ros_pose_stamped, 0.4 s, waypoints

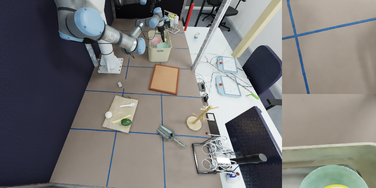R 609 190 245, 34 -1 -94, -1 -100 0, 59. L 467 690 317, 0 0 -100, -21 -98 0, 87. Camera 425 -1094 1037, -3 56 -83, 100 6 0
right_pose: {position: {x: 0.6086, y: 0.1904, z: 0.2454}, orientation: {x: 0.985, y: -0.004, z: 0.171, w: 0.002}}
right_gripper: {position: 0.0587}
left_pose: {position: {x: 0.4668, y: 0.6896, z: 0.3175}, orientation: {x: -0.994, y: 0.108, z: -0.001, w: 0.001}}
left_gripper: {position: 0.0872}

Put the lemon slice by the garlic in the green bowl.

right_pose: {position: {x: 0.6084, y: 0.1908, z: 0.2185}, orientation: {x: 0.985, y: -0.004, z: 0.171, w: 0.003}}
right_gripper: {position: 0.0447}
left_pose: {position: {x: 0.4671, y: 0.6896, z: 0.3175}, orientation: {x: -0.994, y: 0.108, z: -0.001, w: 0.001}}
left_gripper: {position: 0.0877}
